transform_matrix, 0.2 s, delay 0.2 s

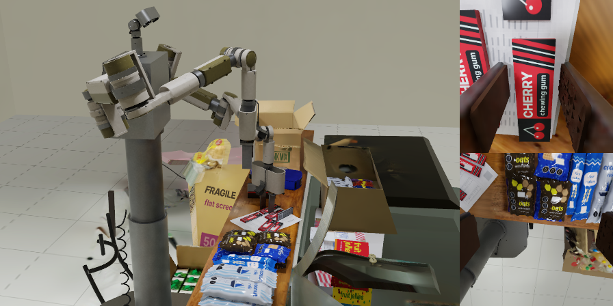R 427 -376 334, 0 1 -100, 1 -100 -1, 84. L 481 -55 18, 0 0 -100, -72 69 0, 35. Camera 517 -1777 865, -10 93 -34, 99 10 0
right matrix: 1.000 0.010 0.003 0.427 0.010 -1.000 0.009 -0.376 0.003 -0.009 -1.000 0.334; gripper: 0.084
left matrix: -0.689 -0.725 0.000 0.481 -0.725 0.689 0.000 -0.055 0.000 0.000 -1.000 0.018; gripper: 0.035

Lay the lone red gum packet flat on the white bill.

right matrix: 1.000 0.010 0.002 0.427 0.010 -1.000 0.007 -0.377 0.002 -0.007 -1.000 0.334
left matrix: -0.689 -0.725 0.000 0.481 -0.725 0.689 0.000 -0.055 0.000 0.000 -1.000 0.029; gripper: 0.033
